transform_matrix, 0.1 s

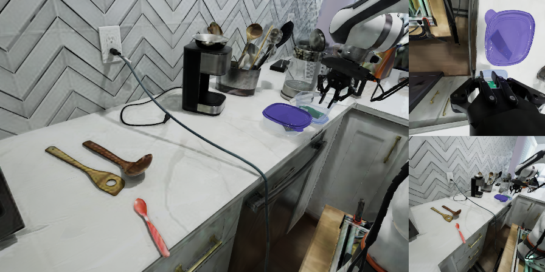R 274 -466 108, 15 1 -99, 98 -12 14, 30. Camera 157 518 471, 46 -71 -53, -81 -58 7
matrix: 0.119 0.982 0.146 0.274 0.993 -0.121 0.007 -0.466 0.025 0.144 -0.989 0.108; gripper: 0.030

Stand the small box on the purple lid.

matrix: 0.118 0.981 0.152 0.258 0.993 -0.117 -0.015 -0.541 0.003 0.153 -0.988 0.105
